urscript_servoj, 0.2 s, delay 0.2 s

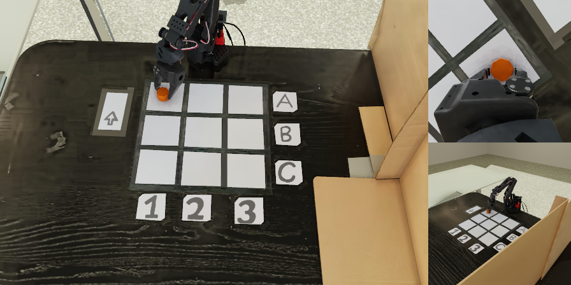R joints 32 -26 63 36 -89, 132 -89 19, 23 -13 -96, -56 -83 -2, 34. Camera 744 71 795, -53 -3 -85, -10 99 3
servoj([0.5631, -0.4481, 1.1069, 0.6289, -1.5588])
rq_move(180)

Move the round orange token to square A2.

servoj([0.5257, -0.3355, 0.9775, 0.7280, -1.5514])
rq_move(132)
